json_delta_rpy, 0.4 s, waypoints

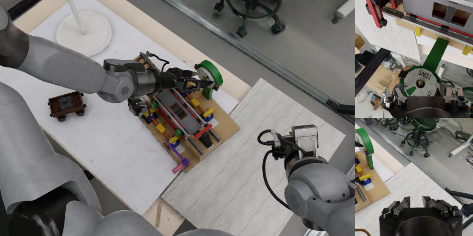R 469 -5 246, 55 29 -78, 67 -71 21, 24. L 505 277 164, 77 -41 -49, 16 87 -47, 70. Camera 91 35 1016, 29 24 -93, 64 -77 0

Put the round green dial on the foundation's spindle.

{"right": {"position": {"x": -0.1, "y": 0.1, "z": 0.0}, "rotation": {"roll": 0.1, "pitch": 0.0, "yaw": -0.1}}, "left": {"position": {"x": 0.0, "y": 0.0, "z": -0.1}, "rotation": {"roll": 0.1, "pitch": 0.1, "yaw": -0.1}, "grip": 0.96}}
